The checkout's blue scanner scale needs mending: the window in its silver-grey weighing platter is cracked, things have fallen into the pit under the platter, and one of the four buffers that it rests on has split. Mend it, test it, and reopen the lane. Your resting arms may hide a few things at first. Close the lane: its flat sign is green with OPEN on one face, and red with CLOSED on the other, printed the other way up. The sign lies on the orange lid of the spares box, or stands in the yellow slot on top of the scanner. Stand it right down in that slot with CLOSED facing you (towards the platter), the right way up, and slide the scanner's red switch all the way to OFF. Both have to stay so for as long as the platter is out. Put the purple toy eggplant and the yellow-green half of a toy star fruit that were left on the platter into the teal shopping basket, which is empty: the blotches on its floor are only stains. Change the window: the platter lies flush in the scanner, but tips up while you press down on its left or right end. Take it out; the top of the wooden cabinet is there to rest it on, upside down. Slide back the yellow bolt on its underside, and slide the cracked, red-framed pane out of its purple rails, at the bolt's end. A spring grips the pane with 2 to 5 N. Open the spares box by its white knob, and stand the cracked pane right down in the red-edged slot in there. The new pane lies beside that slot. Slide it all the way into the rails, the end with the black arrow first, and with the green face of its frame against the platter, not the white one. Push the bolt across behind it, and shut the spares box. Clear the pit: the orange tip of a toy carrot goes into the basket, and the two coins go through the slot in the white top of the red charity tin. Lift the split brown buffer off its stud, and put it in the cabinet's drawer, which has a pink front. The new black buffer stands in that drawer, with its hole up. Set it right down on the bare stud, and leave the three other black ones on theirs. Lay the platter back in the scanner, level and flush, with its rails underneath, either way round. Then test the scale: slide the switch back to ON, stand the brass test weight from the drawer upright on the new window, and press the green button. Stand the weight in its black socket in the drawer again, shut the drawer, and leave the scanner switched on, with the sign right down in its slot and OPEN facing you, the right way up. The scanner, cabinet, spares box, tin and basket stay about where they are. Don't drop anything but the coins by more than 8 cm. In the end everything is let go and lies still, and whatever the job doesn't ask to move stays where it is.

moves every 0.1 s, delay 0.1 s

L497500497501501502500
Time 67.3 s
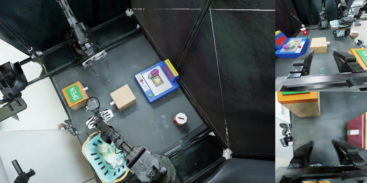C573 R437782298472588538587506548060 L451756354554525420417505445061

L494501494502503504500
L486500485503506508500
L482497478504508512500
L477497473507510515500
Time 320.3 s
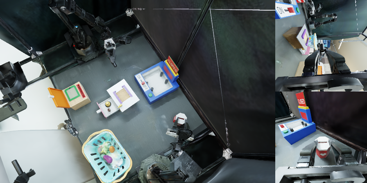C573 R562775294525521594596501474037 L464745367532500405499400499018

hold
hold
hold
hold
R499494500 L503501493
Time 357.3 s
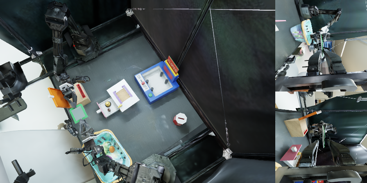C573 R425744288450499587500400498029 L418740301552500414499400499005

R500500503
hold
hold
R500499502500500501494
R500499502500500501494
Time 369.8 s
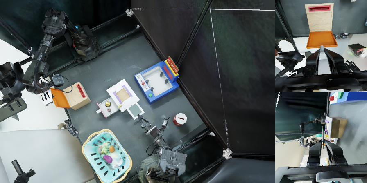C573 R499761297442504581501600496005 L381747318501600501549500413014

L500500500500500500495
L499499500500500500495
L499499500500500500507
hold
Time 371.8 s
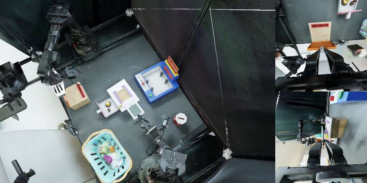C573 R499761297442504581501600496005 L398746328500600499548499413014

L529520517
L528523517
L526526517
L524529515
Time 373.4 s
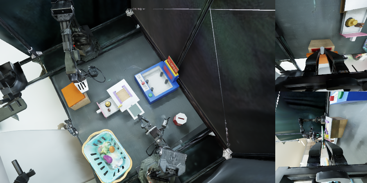C573 R499761297442504581501600496005 L418770338502600498549498413014

L501520505
L501520504
L501518504
L500515505
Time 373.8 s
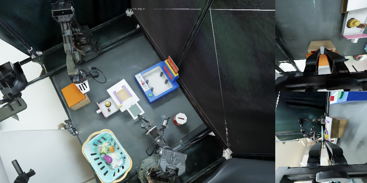C573 R499761297442504581501600496005 L418772338501600498549498413014

L500513505
L499511504
L500511505
L499511504503500500520
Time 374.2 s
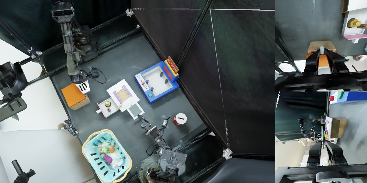C573 R499761297442504581501600496005 L418773338502600498549498413014

L500511504503500500520
L499509505503500500512
L500505504
L500502503
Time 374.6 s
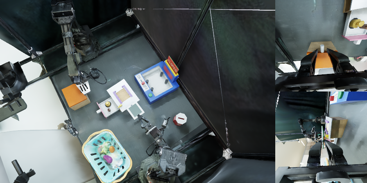C573 R499761297442504581501600496005 L418775339501600500549499413033

L501502502
hold
hold
hold
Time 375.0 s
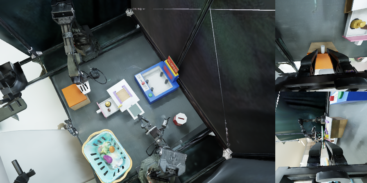C573 R499761297442504581501600496005 L418776339501600501549500413033

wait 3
L499495501
L499490500
L500480499497500500500
L502471496493501499500
L505471495486502497500
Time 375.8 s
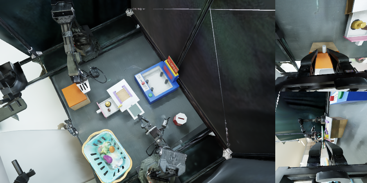C573 R499761297442504581501600496005 L418772341501600501549500413033

L507475495481503496500
L510482498478502495500
L514488501478501494500
L517492503477500493500
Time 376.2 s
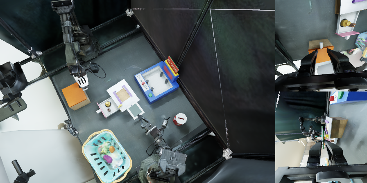C573 R499761297442504581501600496005 L420766340506597478546477414033

L518493503477499493500
L519495504477499492500
L520497504478498491500
L522498504478498490500
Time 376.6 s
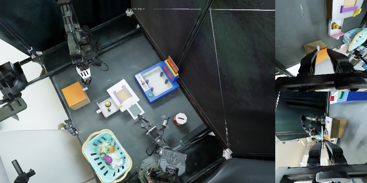C573 R499761297442504581501600496005 L426764342515587453544452425033

L522499504479498490500
L523500505479498489500
L524500505479497489500
L526501506480496488500
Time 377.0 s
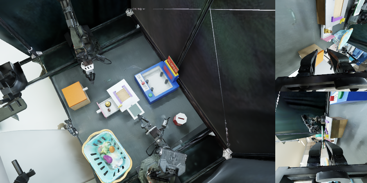C573 R499761297442504581501600496005 L434764344526570434540430441033

L527502507481495487500
L528503507483495486500
L530504507484494486500
L532507508486493487500
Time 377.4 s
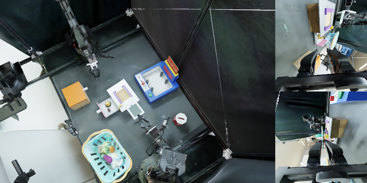C573 R499761297442504581501600496005 L443765347540549422531413460033

L532508509488493487500
L529509507491494487500
L526509505492495489500
L520507504494496492500
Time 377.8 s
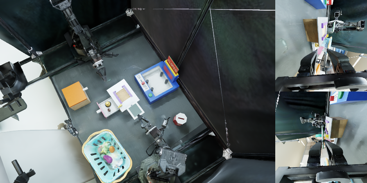C573 R499761297442504581501600496005 L452768349550535421522406472033

L517507503495496494500
L513507502497497494500
L511506501497498495500
L510505502498498496500
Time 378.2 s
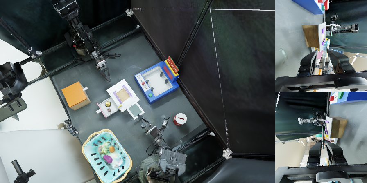C573 R499761297442504581501600496005 L458771349555527421516404479033

L510504502498498496500
L508502501498498496500
L508501500498499496500
L509502498498499496500
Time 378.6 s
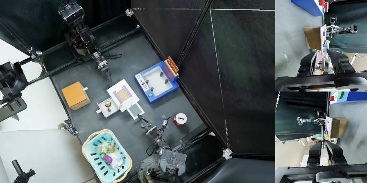C573 R499761297442504581501600496005 L459773350557524421515403481033

L510501499498499496500
L507499499499499497500
L505498500499499497500
L504497500499499497500
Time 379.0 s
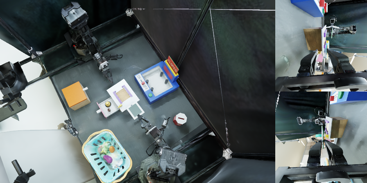C573 R499761297442504581501600496005 L461774349557522421513403482033

L504497500
L504497500
L503498500
L502499501
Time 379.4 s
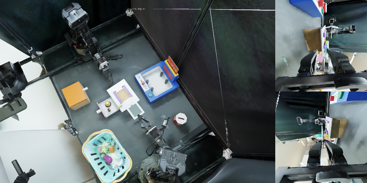C573 R499761297442504581501600496005 L461773349557521421512402483033

L501499501
hold
hold
hold
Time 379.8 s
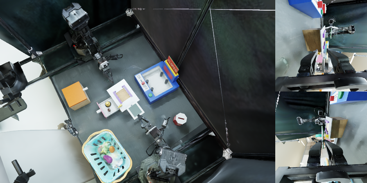C573 R499761297442504581501600496005 L462773349558520421511402483033

hold
R500501500500500500490 L502501498498500498500
L504501495496500497500
L508502490491500493500
L510502486487500491500
L511501484488500492500
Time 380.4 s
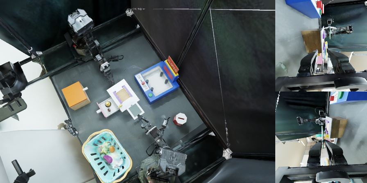C573 R499761297442504581501600496005 L464774347559509420505400492033

L510501483491501494500
R498504503 L507500486496501497500
R496507506 L502500489
R492510510502499499497 L499500493
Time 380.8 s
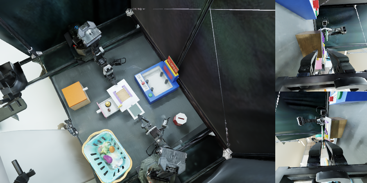C573 R499762297443504582501600496005 L468774343560501420500400499033

R489512511 L497500495
R490512511 L496500497
R492509509 L496500497
R494507507 L496500497
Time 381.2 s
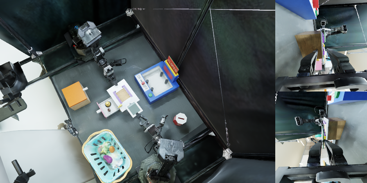C573 R496766301442504581502600497005 L468774342560500420499400499033

R495506506 L496499497
R495506505 L497499497
R495506504 L498499499
R495504504
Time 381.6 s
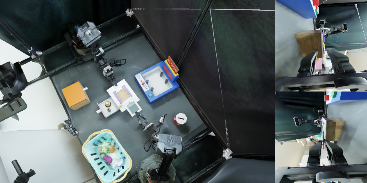C573 R495770303442504582502600497005 L468774342560501420499400499033

R496503503 L500499500499500500466
R496503503 L500499500499500500466
R496501502 L500500500499500500480
R497500501
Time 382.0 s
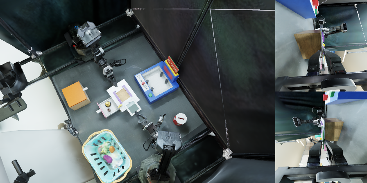C573 R495771304442504582501600496005 L468774342560500420499400499004

R497499500
R497499500
R497498500
R498498500
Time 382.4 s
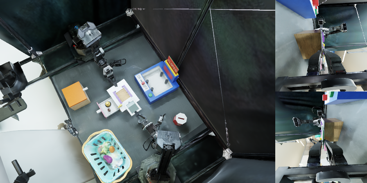C573 R494771304442504582501600497005 L467774342560500420499400500004

R498498500
hold
R499498500
hold
hold
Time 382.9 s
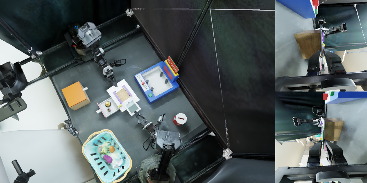C573 R494771304442503581501600497005 L468774342560500420499400500004

hold
R499499500
R499500501501501500497
R499501502
R499503502
R499505502
R499506502
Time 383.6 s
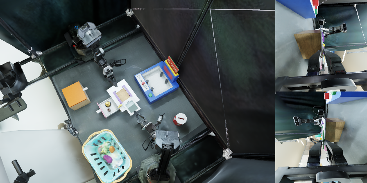C573 R493771304442502582502600499005 L468774342560500420499400500004

R500505502
R500504501
R500503501
R499504501
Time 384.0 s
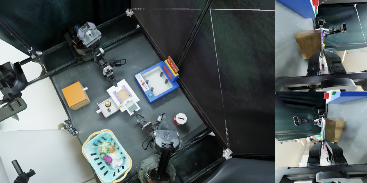C573 R493771305442502582502600499005 L468774342560500420499400500004

R499504503
R498503504
R497503505
R496503506500500501497
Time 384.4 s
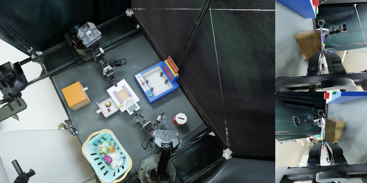C573 R492771306442502582502600499005 L468774342560500420499400500004

R496503506
R496503507
R496502507
R495502508500501502497
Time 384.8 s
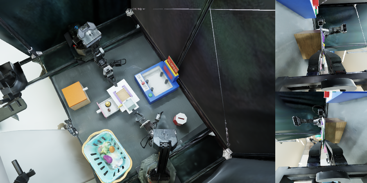C573 R491772308442502581502600499005 L468774342560500420499400500004

R497501507
R496501507
R496500507
R497500506
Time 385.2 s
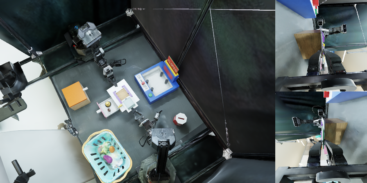C573 R489772309443501582501600500005 L467774342560500420499400500004

R498500505
R499500504
R499500503
R499500502
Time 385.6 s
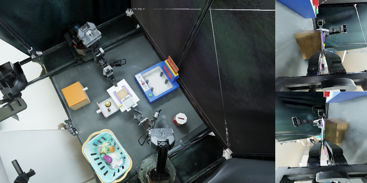C573 R489772311443501582501600500005 L467774342560500420499400500004

hold
hold
R500500501501500501517
R500500501501500501517
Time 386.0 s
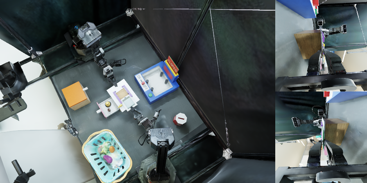C573 R488772311443500582500600500007 L467774342560500420499400500004

R500501500500500500513
hold
R500502499
hold
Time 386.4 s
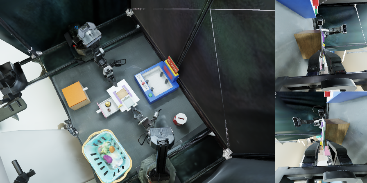C573 R488772311443499582500600501020 L467774342560500420499400500004

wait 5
R502500496
R504500494
R509499487501500498500
R515499482501501496500
R516498485501502490500
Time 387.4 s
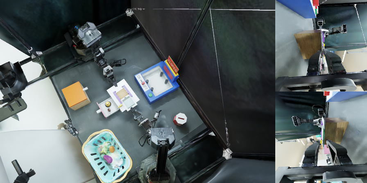C573 R490773307442501582502600500020 L467774342560500420499400500004

R512496488502502484500
R507494493503502480500
R505494495503502479500
R504495497503502478500
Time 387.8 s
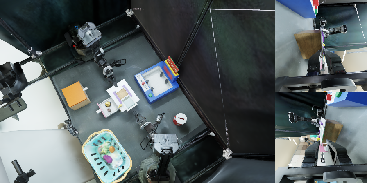C573 R493772305446511583524597503020 L467774342560500420499400500004

R503496497503501478500
R503495497503500478500
R503495498503500478500
R502495498503499477500
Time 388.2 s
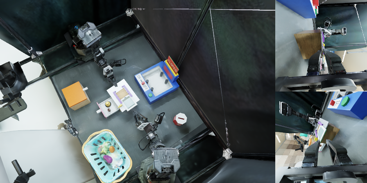C573 R493770303451523584551586506020 L467774342560500420499400500004

R502495498503499477500
R501494498502498478500
R502495499502499478500
R501494500501498478480
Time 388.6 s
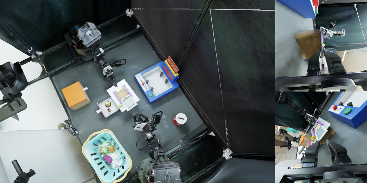C573 R493769302457534584573567510020 L467774342560500420499400500004

R501492502501497479480
R500490505500497479491
R500490506499497479500
R498489507497495480500
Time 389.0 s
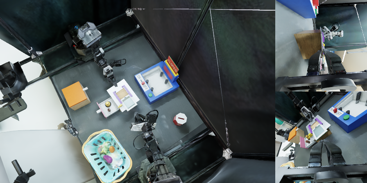C573 R493769301465546581589544513000 L467774342560500420499400500004

R498488508496495481500
R498489508495494480500
R497488509494493481500
R496489509493493482500
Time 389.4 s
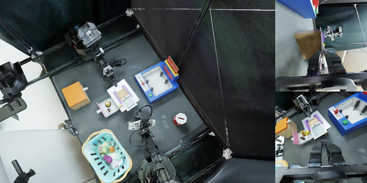C573 R493768302472561574596522518000 L467774342560500420499400500004

R496489510492492482500
R495491510490492483500
R495493510488493486500
R494496509487494487500
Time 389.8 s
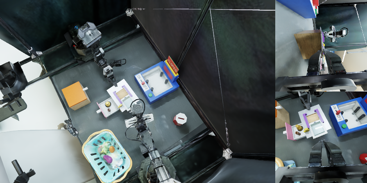C573 R493767304481575564596501528000 L467774342560500420499400500004

R495497509486493487500
R495499508485493488500
R496499508484493489500
R497500507482493490500
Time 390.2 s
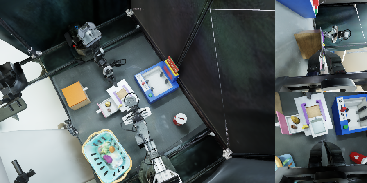C573 R492768304488587548593492537000 L467774342560500420499400500004

R496500506482492491500
R497500506482493493500
R497500505482493494500
R498499505482493496500
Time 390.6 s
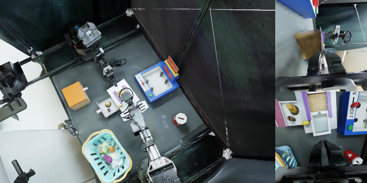C573 R491770304495597526587492549000 L467774342560500420499400500004

R500499506482494497500
R501498507486496498500
R501497506491498499500
R501495506496500500500
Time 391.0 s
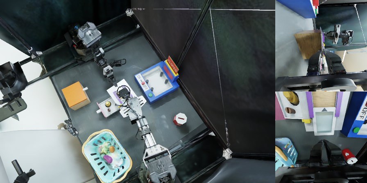C573 R491772304498600503581500559000 L467774342560500420499400500004

R500494507
R501494507
R501495507
R501495507
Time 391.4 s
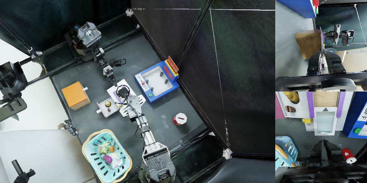C573 R491772304498600501581500559000 L467774342560500420499400500004

R501496505
R501497504
R500499502
hold
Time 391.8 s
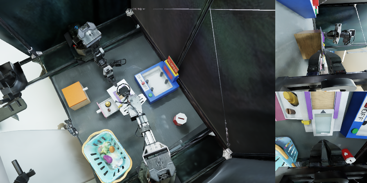C573 R491771305498600502581500558000 L467774342560500420499400500004

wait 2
R500501500
R500503500
R500506500
R500508500
R501509500
R501509498
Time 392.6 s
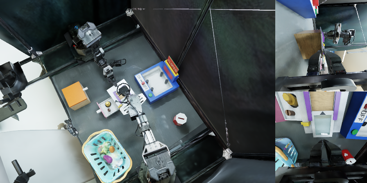C573 R491772306498600503581500558000 L467774342560500420499400500004

R502508496
R502505496
R502504496
R502504496
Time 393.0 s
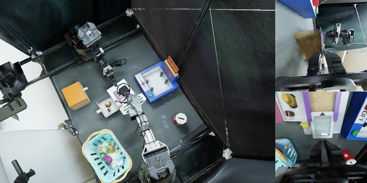C573 R491773307498600503581500558000 L467774342560500420499400500004

R501504497
R500503499
R499502502
R497500503
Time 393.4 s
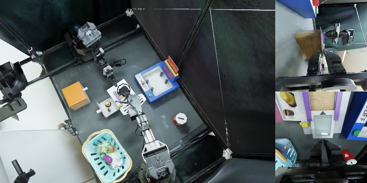C573 R491774306498600502581500558000 L468774342560500420499400500004

R495497506
R494496508
R493496508
R492495509
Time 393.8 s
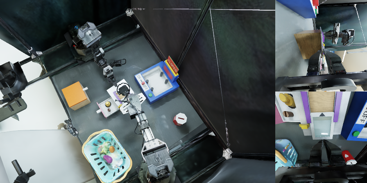C573 R490774308498600502582501557000 L468774342560500420499400500004

R492495508
R491496508
R490497508
R489497509
